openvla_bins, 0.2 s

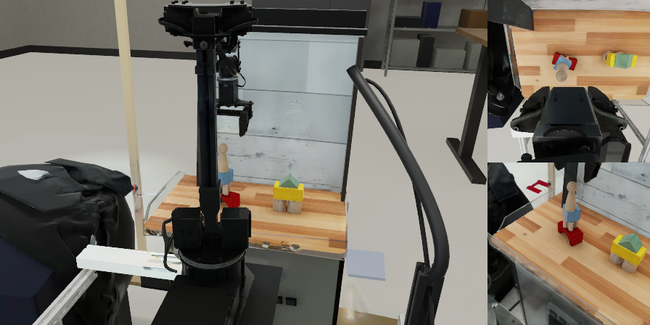R -32 -68 835, -1 92 39, 98 9 -18, 55. Camera 451, 1 -92 -39

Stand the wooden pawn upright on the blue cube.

131 127 124 127 128 128 255
